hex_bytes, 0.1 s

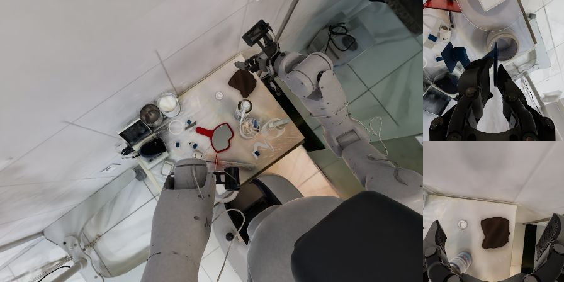R 120 741 383, -55 60 58, 72 0 69, 121. L -35 783 -62, 5 99 -11, 6 -11 -99, 4. Camera 995, 0 99 11, 100 0 0

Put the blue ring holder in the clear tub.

8008008008008008000008968477F77CC817719FFF
